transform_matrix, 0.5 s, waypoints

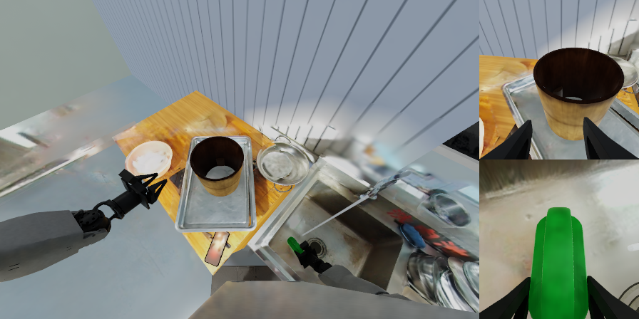R 260 -304 58, 55 33 -77, 51 -86 -1, 50. L 429 338 662, 80 -53 -28, -55 -83 -1, 45. Base. Camera 160 60 1201, 55 -1 -84, 0 -100 1
right matrix: 0.666 0.509 0.545 0.260 0.388 -0.861 0.329 -0.304 0.637 -0.007 -0.771 0.058; gripper: 0.050
left matrix: 0.234 -0.551 0.801 0.429 -0.161 -0.834 -0.527 0.338 0.959 -0.006 -0.284 0.662; gripper: 0.045
base: 0.000 0.000 0.000

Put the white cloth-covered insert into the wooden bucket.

right matrix: 0.663 0.507 0.551 0.262 0.384 -0.862 0.330 -0.302 0.642 -0.007 -0.766 0.058; gripper: 0.074
left matrix: 0.233 -0.550 0.802 0.429 -0.160 -0.835 -0.526 0.339 0.959 -0.006 -0.283 0.662; gripper: 0.046
